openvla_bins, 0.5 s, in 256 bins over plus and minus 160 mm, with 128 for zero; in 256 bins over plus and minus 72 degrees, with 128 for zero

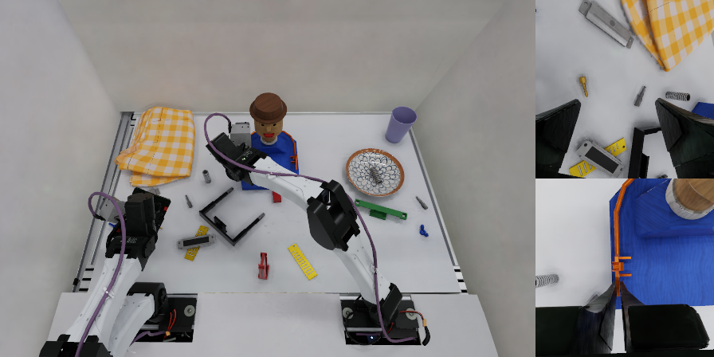R -81 -47 1006, 0 -31 95, 100 -2 -1, 4. L -342 104 922, -41 -27 87, 45 -89 -7, 96. Camera 935, -2 -53 -85

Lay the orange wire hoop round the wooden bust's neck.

130 136 131 127 128 128 0 128 128 128 128 128 128 255
